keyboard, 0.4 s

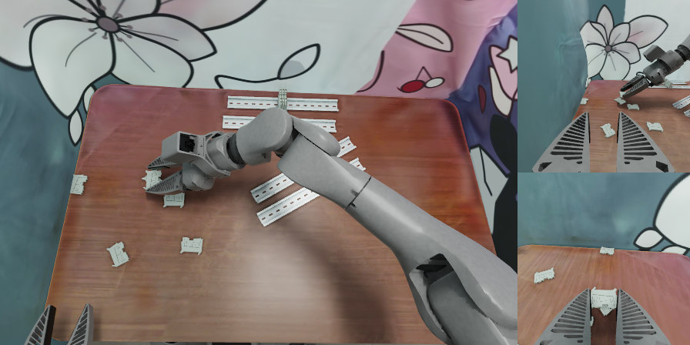R -197 666 208, -77 64 -3, -5 -1 100, 45. L -280 568 -58, -3 36 93, 100 0 4, 50. Camera 724, 5 95 32, 100 -5 0

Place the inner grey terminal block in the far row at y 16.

R> a25 f1 w15 e19 x3
